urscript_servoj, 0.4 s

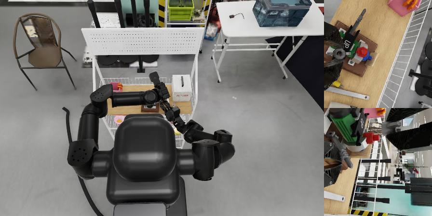R joints -29 -41 80 -79 -49 -29 -19, 547 -89 68, 87 48 -14, 48 -88 1, 0. L joints -79 8 -98 -87 141 -19 89, 527 -35 168, 45 22 -87, 42 -91 -1, 20. Camera -196 -49 1268, 50 -3 -87, -3 -100 2
servoj([-0.5103, -0.7118, 1.4033, -1.3865, -0.8551, -0.5102, -0.3375]) # right
rq_move(255) # right
servoj([-1.3844, 0.1329, -1.7189, -1.5171, 2.4673, -0.3234, 1.5581]) # left
rq_move(200) # left

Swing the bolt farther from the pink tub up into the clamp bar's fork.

servoj([-0.5232, -0.6828, 1.4075, -1.4068, -0.8411, -0.4767, -0.3739]) # right
servoj([-1.4546, 0.0858, -1.8037, -1.4721, 2.5745, -0.3854, 1.5065]) # left
rq_move(255) # left
